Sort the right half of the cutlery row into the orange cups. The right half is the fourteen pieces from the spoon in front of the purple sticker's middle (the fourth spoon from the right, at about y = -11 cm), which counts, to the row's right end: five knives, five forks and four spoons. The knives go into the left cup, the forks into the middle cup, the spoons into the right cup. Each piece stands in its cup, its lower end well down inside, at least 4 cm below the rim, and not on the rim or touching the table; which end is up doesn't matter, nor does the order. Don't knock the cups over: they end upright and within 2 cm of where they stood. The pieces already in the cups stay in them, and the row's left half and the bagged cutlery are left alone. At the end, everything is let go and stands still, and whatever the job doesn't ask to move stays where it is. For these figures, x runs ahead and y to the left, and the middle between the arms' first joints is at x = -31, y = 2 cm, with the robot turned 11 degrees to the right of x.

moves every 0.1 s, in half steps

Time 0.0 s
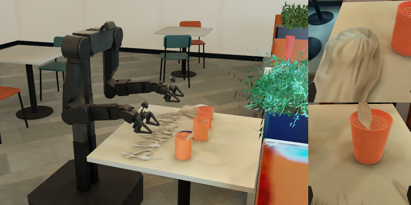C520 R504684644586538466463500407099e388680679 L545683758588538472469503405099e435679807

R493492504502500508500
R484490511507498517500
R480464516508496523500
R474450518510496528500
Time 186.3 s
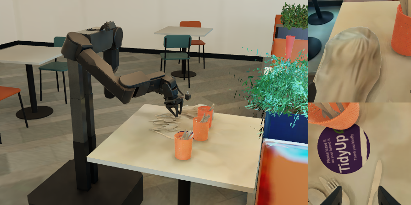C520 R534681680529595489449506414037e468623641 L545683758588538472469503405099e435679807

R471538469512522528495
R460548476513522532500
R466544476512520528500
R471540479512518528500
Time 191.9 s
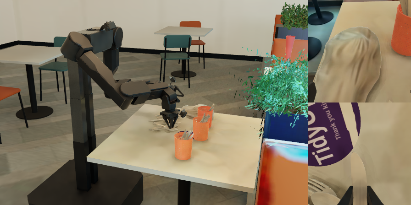C520 R526701685507600494433500426014e468636651 L545683758588538472469503405099e435679807

R519484501495500497500
R518486503495500497500e508498512
R517486508e508500514
R509494510
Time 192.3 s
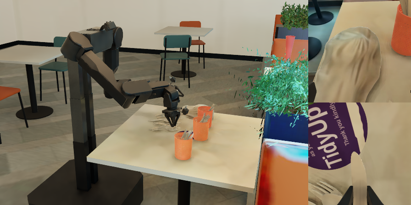C520 R529699686509599491433499426014e469636653 L545683758588538472469503405099e435679807

R505494505
R504496499
R502496499
R502494499
R504494499
R504494499
hold
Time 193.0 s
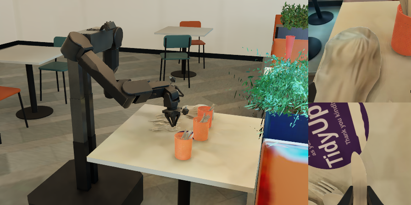C520 R528700686509599491433499426014e470636654 L545683758588538472469503405099e435679807

R514482506497496490500
R527466513495490481500
R542444526492482471500
R555426534490476465500
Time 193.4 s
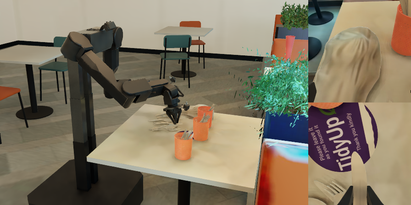C520 R532696687518598488436502423014e470636654 L545683758588538472469503405099e435679807

R563416540487472462500
R564414544487470460500
R559420546487470460500e509494510
R556422543487472460500e505498511
